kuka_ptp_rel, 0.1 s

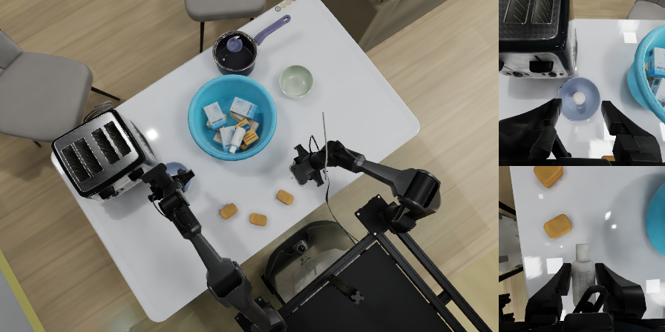R joints 21 103 -70 17 47 -70, 335 -111 78, 9 30 -95, 99 -11 5, 36. L joints -2 136 -130 -2 62 -2, 571 263 160, 51 -5 -86, -9 -100 0, 61. Camera 299 137 1258, 13 -10 -99, -61 -80 0

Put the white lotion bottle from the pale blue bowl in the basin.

R: PTP_REL {A1 0.02, A2 0.07, A3 -0.05, A4 0.02, A5 -0.02, A6 -0.03}
R: GRIP(28.8)
L: PTP_REL {A1 -0.03, A2 0.04, A3 -0.12, A4 0.09, A5 0.10, A6 -0.12}
L: GRIP(61.9)
